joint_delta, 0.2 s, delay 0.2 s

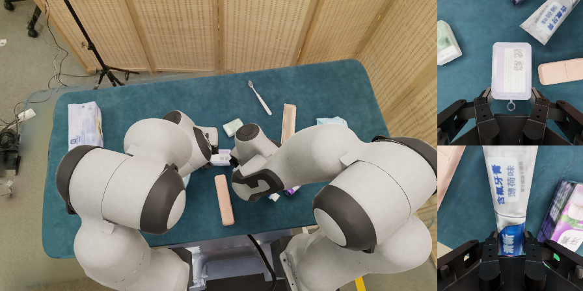R joints 37 -1 -10 -163 -7 145 -54, 254 -125 55, -22 -19 -96, 67 -74 -1, 30. L joints -22 9 -5 -151 -51 160 71, 381 51 58, -2 -30 -95, -100 8 -1, 55. Camera -27 37 1142, 38 -2 -92, -10 -99 -2

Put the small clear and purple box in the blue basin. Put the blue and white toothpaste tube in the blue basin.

R488278514506485291504470 L559250567405699346362460
